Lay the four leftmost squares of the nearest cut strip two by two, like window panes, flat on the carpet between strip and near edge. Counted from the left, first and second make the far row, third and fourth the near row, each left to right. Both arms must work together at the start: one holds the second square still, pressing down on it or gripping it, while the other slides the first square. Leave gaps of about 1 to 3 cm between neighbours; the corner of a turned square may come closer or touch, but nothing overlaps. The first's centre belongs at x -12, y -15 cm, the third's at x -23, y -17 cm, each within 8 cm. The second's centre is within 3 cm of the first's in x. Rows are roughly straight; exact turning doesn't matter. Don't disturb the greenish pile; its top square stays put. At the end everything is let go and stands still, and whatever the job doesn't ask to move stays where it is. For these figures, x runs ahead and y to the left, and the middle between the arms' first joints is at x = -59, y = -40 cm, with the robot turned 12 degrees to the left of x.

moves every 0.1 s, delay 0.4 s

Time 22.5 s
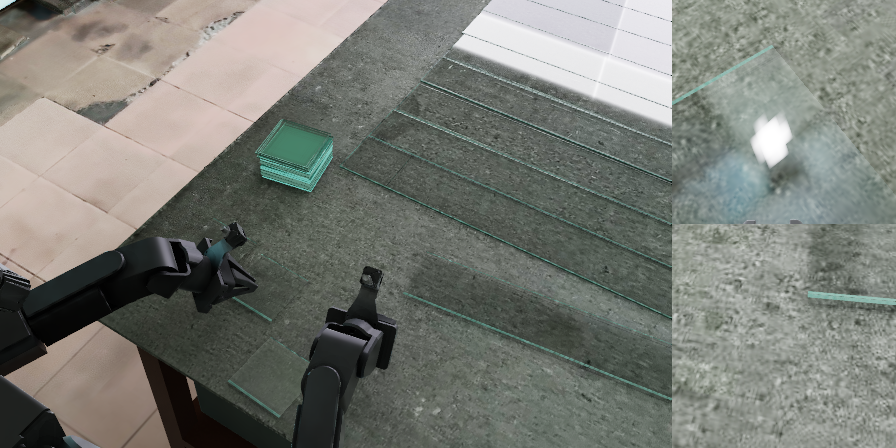C548 R517748428530561574593499463008e499726316 L467750445571564529536502407009e361728402

R519507517 L511495466
R527505521499503501500 L513497453499500497500
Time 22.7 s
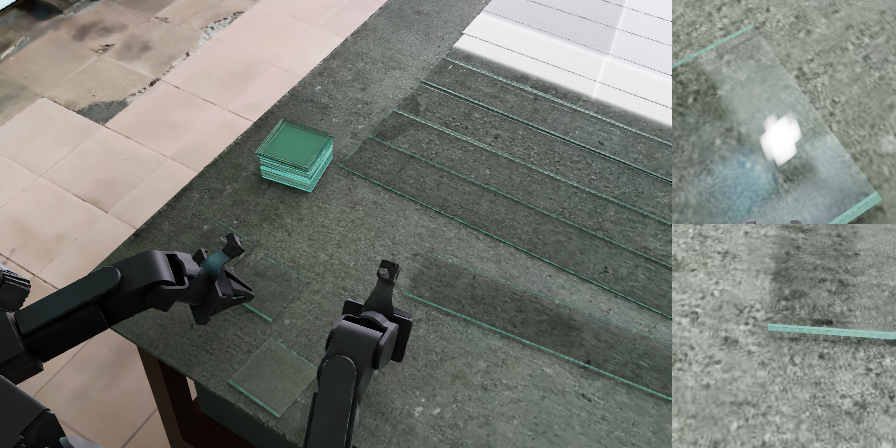C548 R523748432532560573592499461008e501724319 L467751439570564531539503408009e361730397

R519502514500503500500 L513497463498500497500
R515506512499502501500 L512495467498500497500
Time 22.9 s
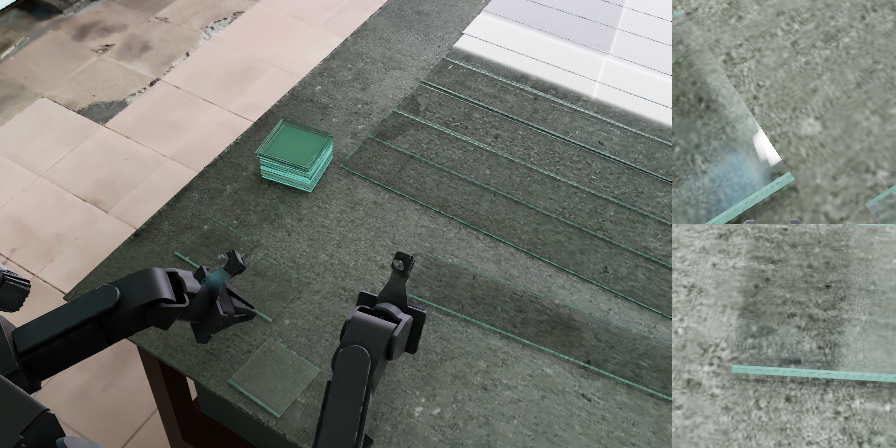C548 R528748434533560573591499459008e503722322 L468751433570564531539502408009e361732392

R513510513499502502500 L510494471
R518506515499503501500 L511495465499500498500
